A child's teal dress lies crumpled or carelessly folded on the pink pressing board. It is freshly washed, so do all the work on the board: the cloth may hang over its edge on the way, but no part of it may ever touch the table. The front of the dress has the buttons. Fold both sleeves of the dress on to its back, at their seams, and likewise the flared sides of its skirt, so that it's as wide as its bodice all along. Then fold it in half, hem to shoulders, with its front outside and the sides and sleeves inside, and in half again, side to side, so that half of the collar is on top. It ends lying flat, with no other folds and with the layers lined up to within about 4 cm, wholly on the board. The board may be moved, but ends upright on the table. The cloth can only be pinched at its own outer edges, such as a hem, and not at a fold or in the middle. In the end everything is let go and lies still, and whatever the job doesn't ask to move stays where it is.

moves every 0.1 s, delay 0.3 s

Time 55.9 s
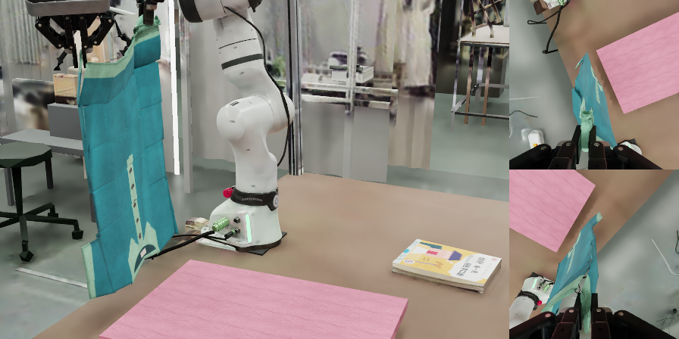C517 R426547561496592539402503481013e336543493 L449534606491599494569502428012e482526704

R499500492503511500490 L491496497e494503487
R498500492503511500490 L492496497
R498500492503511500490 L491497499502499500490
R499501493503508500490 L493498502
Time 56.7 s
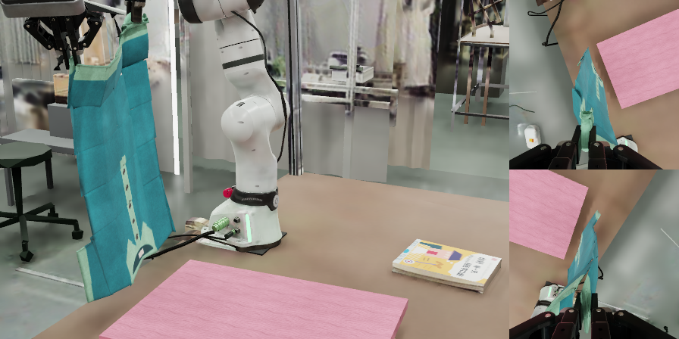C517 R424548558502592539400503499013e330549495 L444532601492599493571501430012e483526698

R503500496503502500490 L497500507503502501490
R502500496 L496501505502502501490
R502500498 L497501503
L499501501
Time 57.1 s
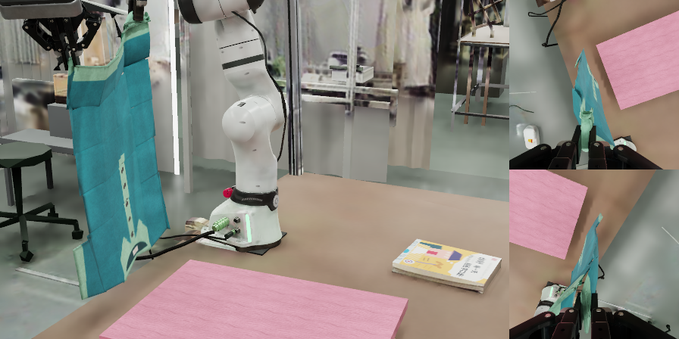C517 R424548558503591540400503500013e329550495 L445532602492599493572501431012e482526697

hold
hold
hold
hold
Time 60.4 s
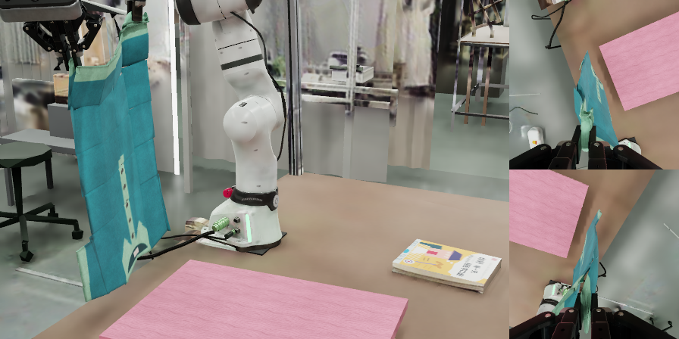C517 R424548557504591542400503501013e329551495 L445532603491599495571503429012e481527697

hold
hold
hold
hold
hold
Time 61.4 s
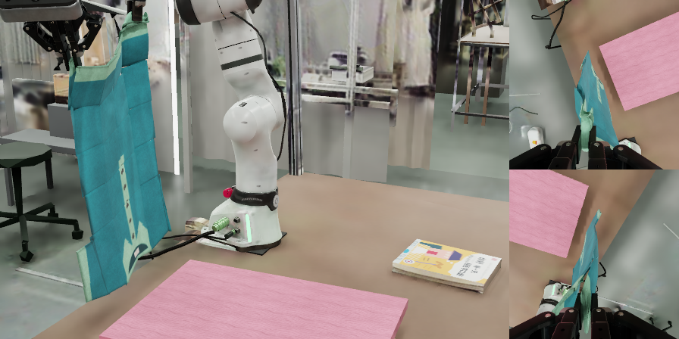C517 R424548557504591542400503501013e329551495 L445532603491599495571503429012e481527697

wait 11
R510506495 L511509496
R520512490499500500490 L522517491
R530518485 L532526488
R529519484 L528524489
R531524482498501501490 L527526490
R533526481497501500490 L527528491498500498490
R535529480497502500490 L530530491497500498490e477506521
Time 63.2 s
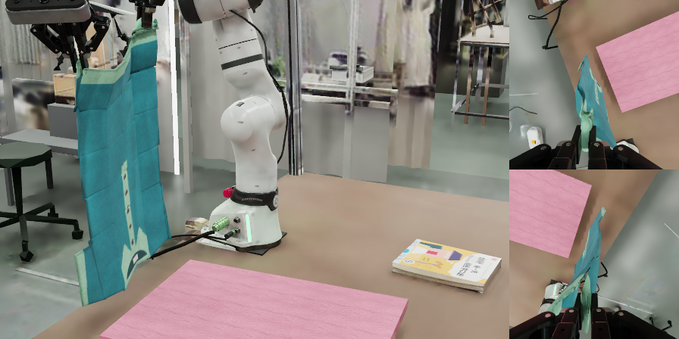C517 R429549556503590543400503501013e330549495 L451536600490599495571504430012e482526699

R529525482497502500490 L524525494497500498490
R529526483498502500490 L526527495498498497490
R531527483498503501490 L527529495498498497490
R534529482498503501490 L529533493498497498490
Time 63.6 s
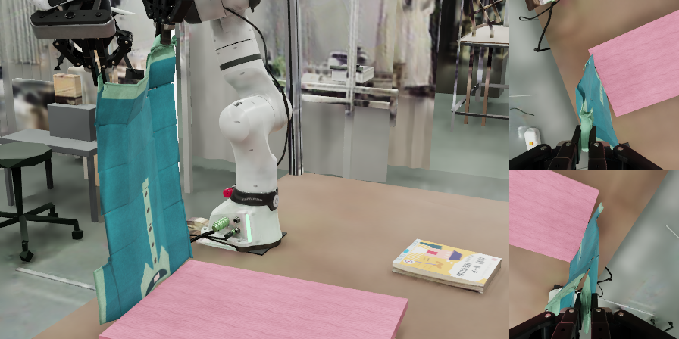C517 R438555553502591542400501501013e334546497 L460543596489599495571504429012e481526703

R528526484498503501490 L524527495498498499490
R529526484498503502490 L525528496498497499490
R531527483498504502490 L526529496498497499490
R534530482498504502490 L529532495498497499490
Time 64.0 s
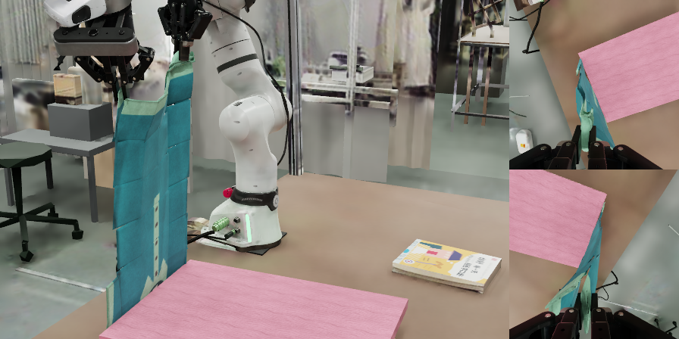C517 R447561550501591542400499503013e338544498 L469551593490599493572503431012e478527706

R528526484498503502490 L523527497499497499490
R529527483498503503490 L524527497499497499490
R530527483498503503490 L526528495498497499490
R534529481498504503490 L530530493498497498490
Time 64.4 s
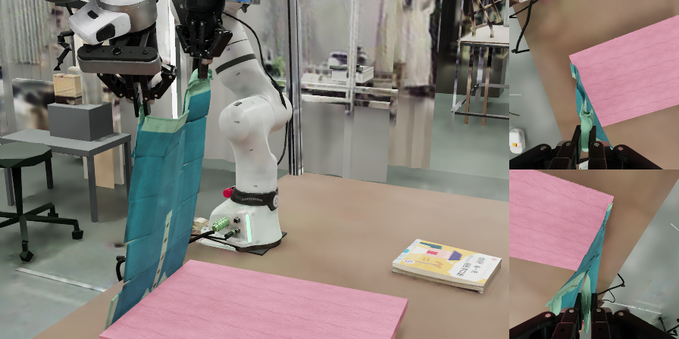C517 R456567548500591542400496507013e343540499 L478559591490599492575502434012e477528707

R528525483498503503490 L525525496499498498490
R529526483498503503490 L527525495499498498490
R530527482498503503490 L529526494499498498490
R534528481498503504490 L534529492499497498490
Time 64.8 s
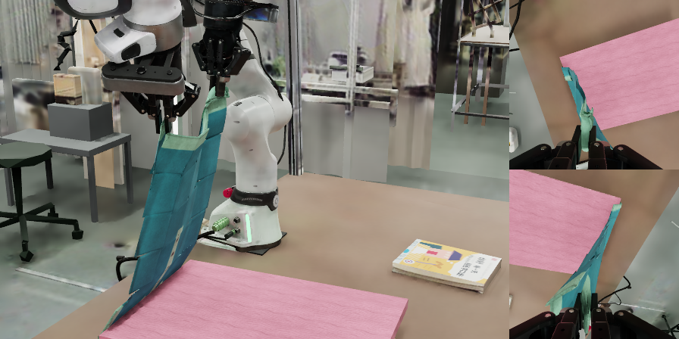C517 R465574545498590543401493510013e350537500 L486568588490599491577502436012e477528708

R527524483498502503490 L528524494499498498490
R529524483498502504490 L529525494499498498490
R531524483498502504490 L529525492499498498490
R535525483498502504490 L532528490
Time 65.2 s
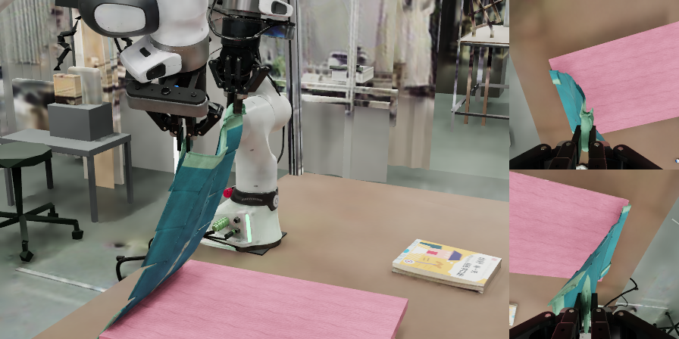C517 R474581542496590543402489513013e358533499 L494575586490599489579501439012e477528707

R529520485499501504490 L526524492500499499490
R530520485499501505490 L527526491501499499490
R531522484499502505490 L528528488501499499490
R535525484499502506490 L531531486501499499490
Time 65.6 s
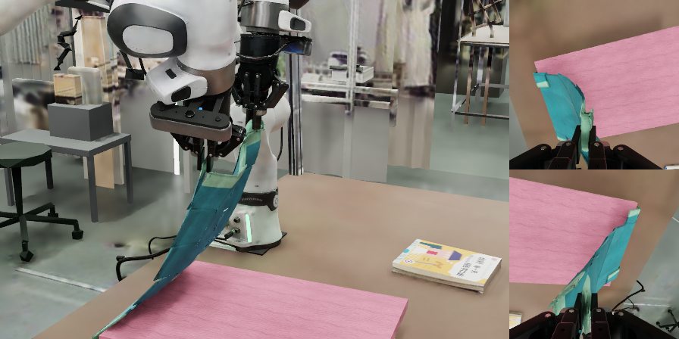C517 R483588538493590544403484516013e367530497 L503583583491599487581500442012e477528706

R528520487499502505490 L526526488
R529521488500502506490 L528528489502500499490
R531522487500503507490 L530529488
R534526486499504508490 L533532487501500498490
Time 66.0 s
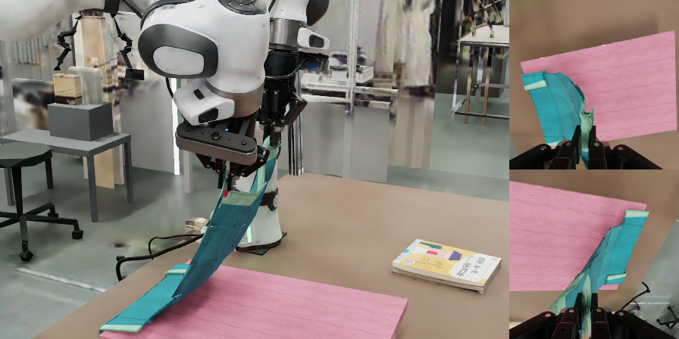C517 R491595535490589545404480518013e378527493 L511591581491599486584500445012e479527704

R528521488499503507490 L526527489
R530522489500503508490 L527527488502500498490
R531523488500503508490 L528528487
R535525487500503508490 L532531485501500498490
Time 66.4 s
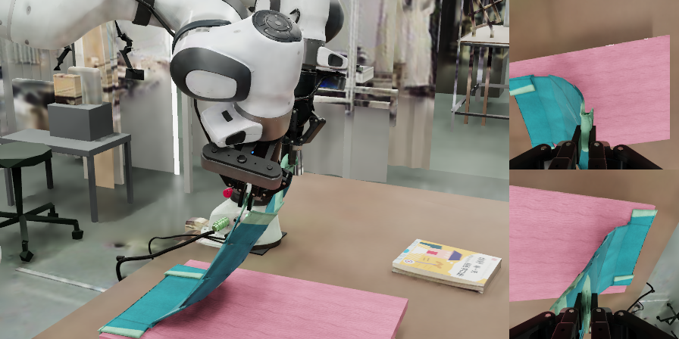C517 R500603532486588546405474520013e390525486 L520599578491598485585500448012e484526700

R529520490501503507490 L525525487
R530521490501503507490 L526526486501499499490
R532522489500503506490 L528526485
R535525488499502506490 L532528483501499499490
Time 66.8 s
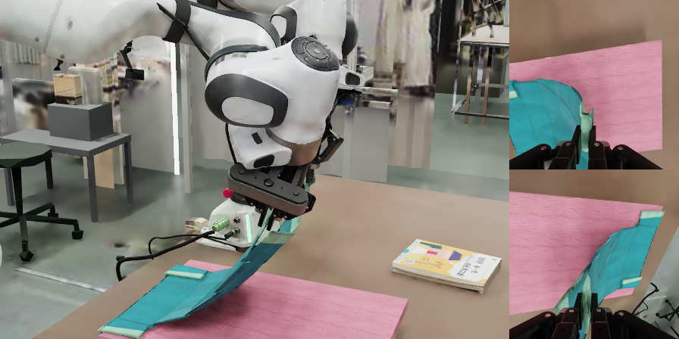C517 R508610529481586547408468522013e404526476 L529608575492599485586499449012e491525696

R529519493499502505490 L525522485
R531520493500502505490 L526522483501498501490
R534522490499502505490 L528521481
R538524487498502504490 L532521477500498500490
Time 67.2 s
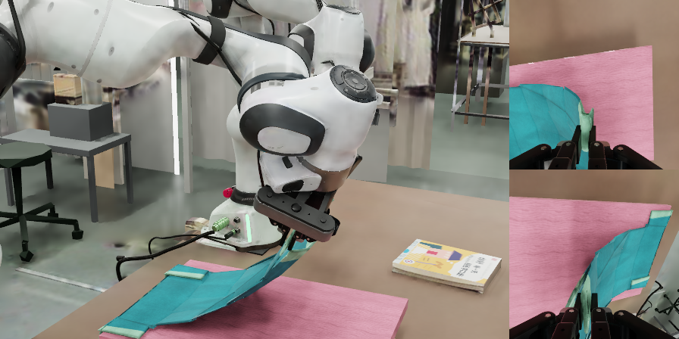C517 R517617525477584549410462523013e417530467 L538616573493599485586499450012e500524692

R531520490498502504490 L525514478
R531521490499501504490 L526514476
R532522488499501504490 L529516475499498501490
R532521487498501505490 L532516475
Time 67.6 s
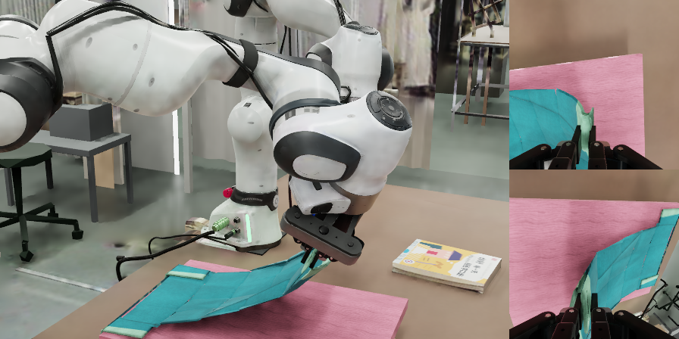C517 R526624522475583550412458524013e429537460 L546625571494599486587498451012e512525689

R532524486498501506490 L532521475
R532527487499500507490 L531525474
R524521490499500506490 L522519476
R524524491499499506490 L521521475
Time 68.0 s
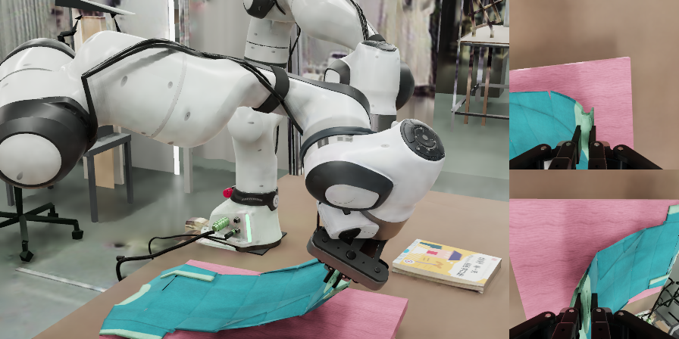C517 R536632519473581551414456525013e439546457 L555632568494599486588499452012e524529685

R524526490499499506490 L522523475
R519518492498499505490 L519515478
R522521491499500505490 L522517477
R525524489499500505490 L526520476
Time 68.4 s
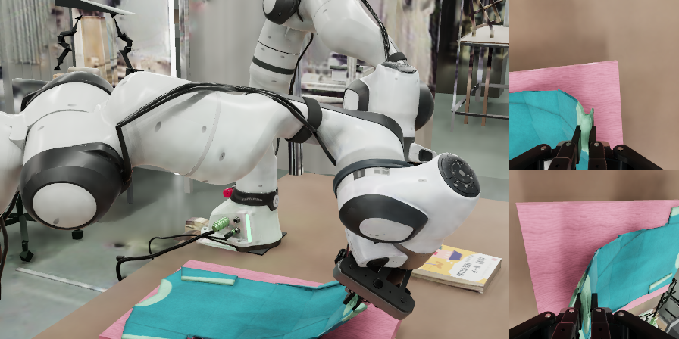C517 R543640516469579553417451525013e449557456 L562641565492599486588500452012e535534681

R521518490498500504490 L523513478
R515511493498500503490 L516506480
R508502497497500502490 L510498483
R503496498497499501525 L507492485
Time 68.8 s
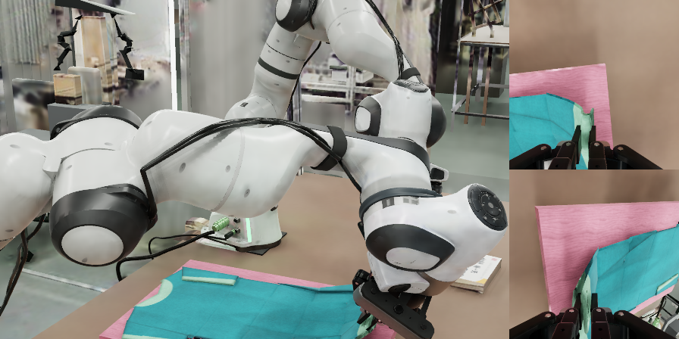C517 R549648514465577554419447524013e456568456 L567649562492599486588500452012e542538677

R500492497496499501525 L506490488
R499492496496499500525 L506490489
R499494497497499500515 L505492491
R498497498 L502495494
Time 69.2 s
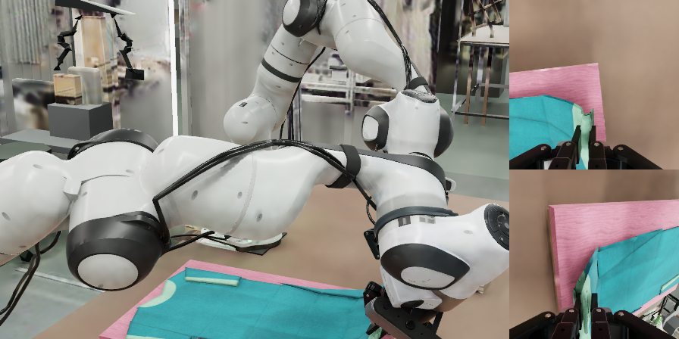C517 R552651514464575555420445523018e460575458 L569652560491599486588501452012e545541675

R497499498 L500499498
R497500499
R498500499 L499501501
R498500499
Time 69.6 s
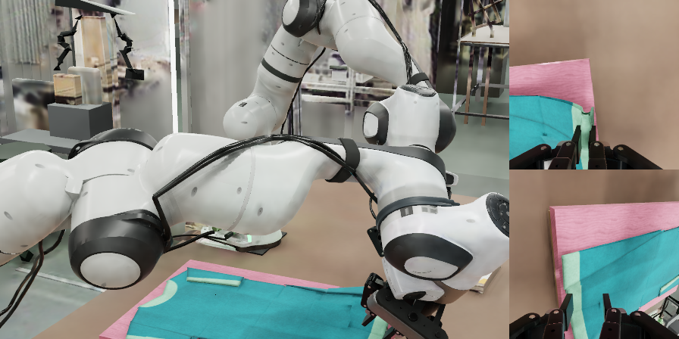C517 R552650513464577553420446524038e460575459 L571650557494599484588498453012e545541675

R498500499
L500499502
L501499502
R500492497 L506511500
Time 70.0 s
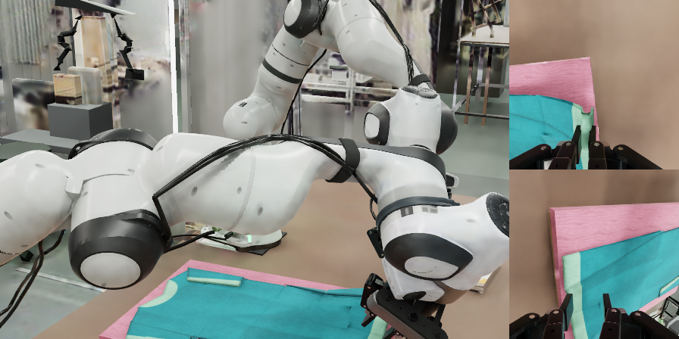C517 R552650513464577553420446524038e460575459 L570650557493599485588499453012e546542674

R502486495 L509520498
R504482493 L511527496
R505485494 L509523494
R506487495 L509521491
